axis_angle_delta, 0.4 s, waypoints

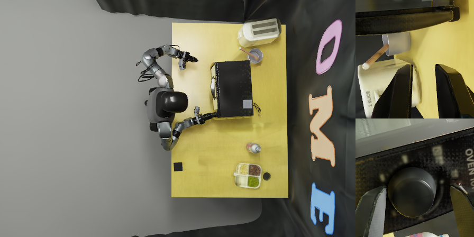R 297 -37 145, 93 36 10, -1 -25 97, 43. L 181 314 115, 91 -19 -38, -37 8 -93, 14. Camera 32 -99 1988, 2 2 -100, 100 4 2

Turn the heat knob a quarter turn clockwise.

right position: 0.4 -0.2 -0.3; rotation: -0.98 -0.15 -0.14 3.5; gripper: 2.9
left position: 0.0 0.0 0.0; rotation: -0.81 0.58 -0.09 0.1; gripper: 1.5
